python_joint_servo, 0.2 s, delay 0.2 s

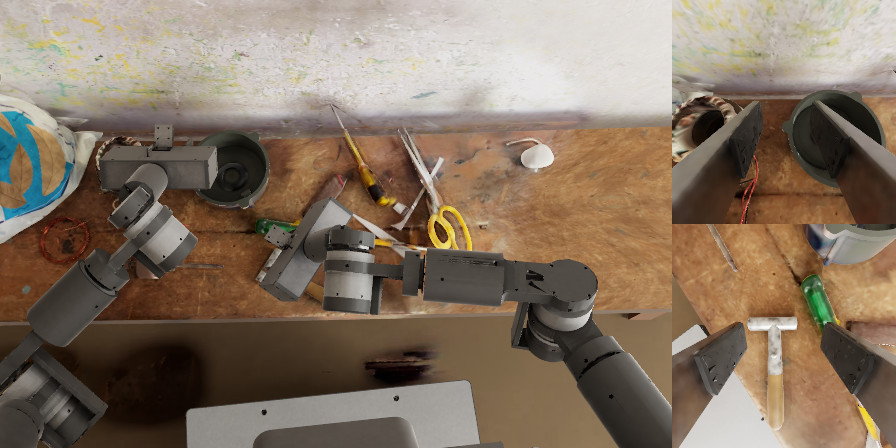R joints 157 -106 0 61 57 -63 -151, 421 54 73, 24 34 -91, 80 -60 -1, 64. L joints -122 -91 142 -85 5 78 -47, 605 213 130, 64 -5 -77, -9 -100 -1, 38. Camera 76 0 1195, 33 -3 -94, -10 -100 0
right.servo_j([2.749, -1.854, -0.008, 1.063, 1.001, -1.092, -2.644])
right.gripper.move(0.064)
left.servo_j([-2.123, -1.588, 2.470, -1.482, 0.092, 1.367, -0.825])
left.gripper.move(0.038)

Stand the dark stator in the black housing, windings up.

right.servo_j([2.643, -1.680, 0.041, 1.134, 0.801, -0.794, -2.613])
